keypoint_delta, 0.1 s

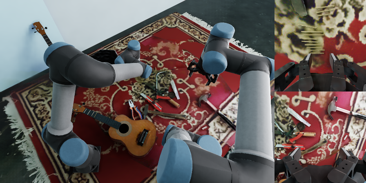R 309 650 474, 1 100 -4, 77 -3 -64, 85. L -35 925 734, -1 100 1, -86 -1 -51, 40. Camera 968, -2 85 53, 100 2 0

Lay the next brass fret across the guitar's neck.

R500500500 L506516508497501501505500504
